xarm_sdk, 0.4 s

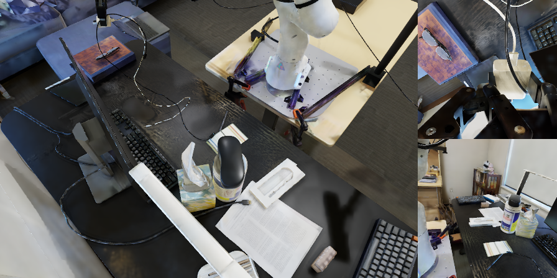R 451 -533 361, 18 -12 -98, 61 79 2, 42. Camera 860 320 951, -40 -35 -85, -66 75 0
arm.set_servo_cartesian([451.4, -532.9, 360.7, 179.1, 12.5, 142.3])
arm.set_gripper_position(406)

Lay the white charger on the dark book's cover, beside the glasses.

arm.set_servo_cartesian([471.3, -549.7, 293.6, 180.2, 13.2, 135.4])
arm.set_gripper_position(22)
